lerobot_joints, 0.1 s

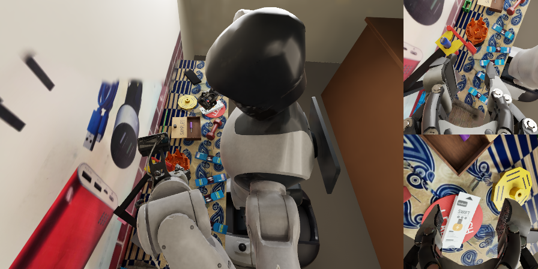R joints -95 38 31 -119 -39 9 -14, 232 -500 114, 46 7 -89, 78 -51 36, 80. L joints 91 12 -143 -124 -46 -18 -71, 278 153 546, 26 -66 -71, -93 -37 0, 36. Camera 168 380 1055, 5 -57 -82, -100 -9 0
{"right_j1.pos": -94.8, "right_j2.pos": 38.4, "right_j3.pos": 30.7, "right_j4.pos": -119.0, "right_j5.pos": -39.2, "right_j6.pos": 8.8, "right_j7.pos": -13.5, "right_grip.pos": 66, "left_j1.pos": 90.7, "left_j2.pos": 11.5, "left_j3.pos": -142.8, "left_j4.pos": -123.7, "left_j5.pos": -45.7, "left_j6.pos": -18.3, "left_j7.pos": -71.2, "left_grip.pos": 30}

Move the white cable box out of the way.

{"right_j1.pos": -95.2, "right_j2.pos": 37.5, "right_j3.pos": 29.7, "right_j4.pos": -114.5, "right_j5.pos": -34.2, "right_j6.pos": 1.8, "right_j7.pos": -14.2, "right_grip.pos": 66, "left_j1.pos": 90.7, "left_j2.pos": 11.5, "left_j3.pos": -142.8, "left_j4.pos": -123.7, "left_j5.pos": -45.7, "left_j6.pos": -18.3, "left_j7.pos": -71.2, "left_grip.pos": 30}
